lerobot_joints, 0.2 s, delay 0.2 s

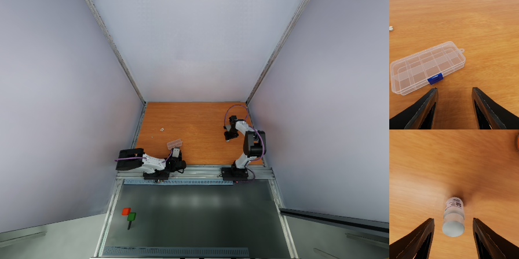R joints 2 96 60 -53 -1 -15, 281 -294 51, -1 2 -100, 29 -96 -2, 46. L joints -83 73 10 -3 -59 -61, 163 149 49, 87 -11 -48, -13 -99 -2, 41. Camera -162 6 967, 50 0 -86, 0 -100 0
{"right_j1.pos": 2.1, "right_j2.pos": 96.4, "right_j3.pos": 59.6, "right_j4.pos": -53.1, "right_j5.pos": -0.6, "right_j6.pos": -14.9, "right_grip.pos": 49, "left_j1.pos": -82.9, "left_j2.pos": 72.8, "left_j3.pos": 10.3, "left_j4.pos": -3.4, "left_j5.pos": -58.7, "left_j6.pos": -61.4, "left_grip.pos": 44}

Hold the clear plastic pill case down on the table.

{"right_j1.pos": 3.9, "right_j2.pos": 80.0, "right_j3.pos": 56.0, "right_j4.pos": -52.0, "right_j5.pos": -2.8, "right_j6.pos": -16.2, "right_grip.pos": 50, "left_j1.pos": -82.9, "left_j2.pos": 72.7, "left_j3.pos": 10.3, "left_j4.pos": -3.4, "left_j5.pos": -58.7, "left_j6.pos": -61.5, "left_grip.pos": 43}
